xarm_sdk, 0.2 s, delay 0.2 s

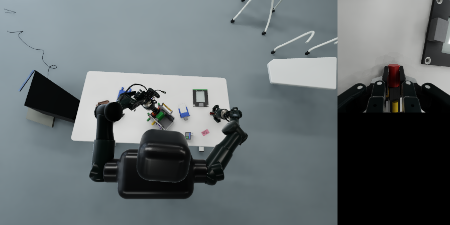R 427 -389 23, 32 31 -90, 91 17 38, 17. L 400 46 132, 0 -27 -96, -66 -73 20, 21. Camera 10 -45 1283, 31 0 -95, 2 -100 1
right.set_servo_cartesian([427.0, -389.2, 22.9, 157.1, -13.0, 105.7])
right.set_gripper_position(168)
left.set_servo_cartesian([399.9, 46.0, 131.7, 168.1, -10.1, -40.0])
left.set_gripper_position(199)

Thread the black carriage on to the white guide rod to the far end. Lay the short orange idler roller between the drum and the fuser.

right.set_servo_cartesian([427.1, -389.1, 23.1, 157.1, -13.1, 105.7])
right.set_gripper_position(0)
left.set_servo_cartesian([399.0, 45.4, 117.1, 168.1, -9.9, -40.3])
left.set_gripper_position(0)
